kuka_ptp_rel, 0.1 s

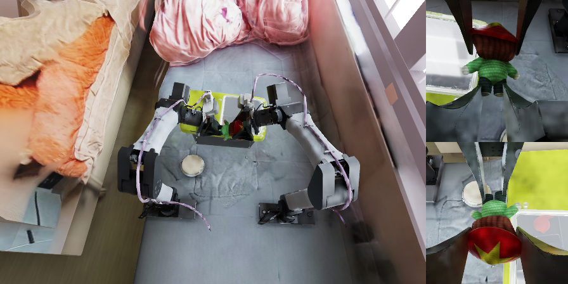R joints 16 80 65 -41 -62 -52, 258 -14 222, 0 92 -39, 100 -1 -2, 63. L joints -9 81 63 -48 67 63, 258 45 213, 1 -94 -35, -100 -2 3, 26. Camera -195 39 940, 48 3 -88, 5 -100 -1

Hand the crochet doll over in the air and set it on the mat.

R: PTP_REL {A1 -0.04, A2 0.00, A3 0.00, A4 0.00, A5 -0.10, A6 0.00}
R: GRIP(34.9)
L: PTP_REL {A1 0.02, A2 0.02, A3 0.06, A4 -0.10, A5 0.00, A6 0.05}
L: GRIP(7.6)
